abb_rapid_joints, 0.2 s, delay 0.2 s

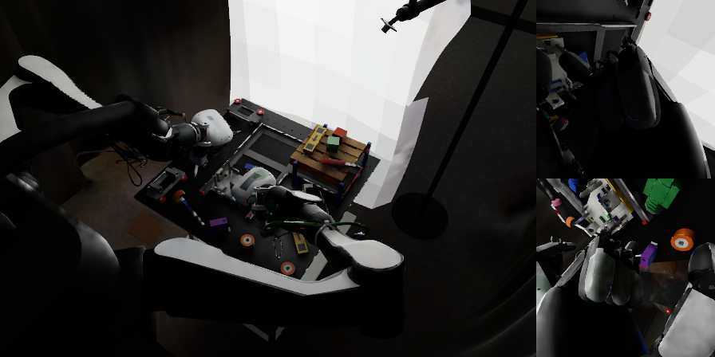R joints -32 -41 38 -72 22 -20, 303 -106 73, -29 19 -94, -43 -90 -5, 71, tips 34 118 72, 36 23 79, 23 74 6, 39 72 -7, 54 70 -19. L joints 19 -68 33 82 69 -11, 383 95 97, -2 -23 -97, 98 -18 2, 9, tips 37 -91 71, 35 -56 73, 19 -74 13, 34 -73 -1, 49 -73 -14. Camera -164 -429 899, 55 34 -77, 53 -85 0
T_ROB_R: MoveAbsJ [-32.1,-41.3,38.2,-71.9,22.5,-19.9], vmax, fine, tool0;
T_ROB_R: g_MoveTo 70.9;
T_ROB_R: Set_thumb [34.0,117.5,72.1];
T_ROB_R: Set_index [35.7,22.6,79.4];
T_ROB_R: Set_middle [23.1,74.3,5.8];
T_ROB_R: Set_ring [38.8,72.4,-6.8];
T_ROB_R: Set_little [54.2,70.5,-19.4];
T_ROB_L: MoveAbsJ [18.7,-68.0,33.3,82.5,69.1,-11.2], vmax, fine, tool0;
T_ROB_L: g_MoveTo 8.8;
T_ROB_L: Set_thumb [36.5,-91.3,71.0];
T_ROB_L: Set_index [35.1,-56.0,73.0];
T_ROB_L: Set_middle [19.3,-73.6,13.4];
T_ROB_L: Set_ring [34.0,-73.2,-0.6];
T_ROB_L: Set_little [48.5,-72.9,-14.4];

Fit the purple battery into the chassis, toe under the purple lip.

T_ROB_R: MoveAbsJ [-27.0,-45.8,21.7,-78.6,-11.3,-23.7], vmax, fine, tool0;
T_ROB_R: g_MoveTo 53.3;
T_ROB_R: Set_thumb [35.1,111.2,71.8];
T_ROB_R: Set_index [36.7,29.3,78.6];
T_ROB_L: MoveAbsJ [18.8,-67.9,33.0,82.2,68.6,-11.1], vmax, fine, tool0;
T_ROB_L: g_MoveTo 14.9;
T_ROB_L: Set_thumb [36.5,-90.8,70.8];
T_ROB_L: Set_index [35.1,-56.4,72.9];
